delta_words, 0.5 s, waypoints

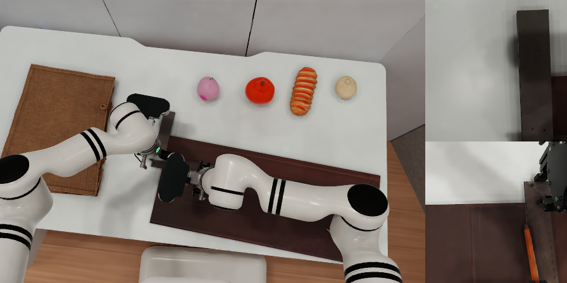R -38 903 128, -18 97 17, 24 -13 96, 7. L -153 948 191, 0 100 0, 98 0 -20, 32. Camera 971, 0 97 24, 100 0 0

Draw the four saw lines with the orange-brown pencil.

R right 42 down 2 near 8 tipaway 0 close 7 L right 0 close 32
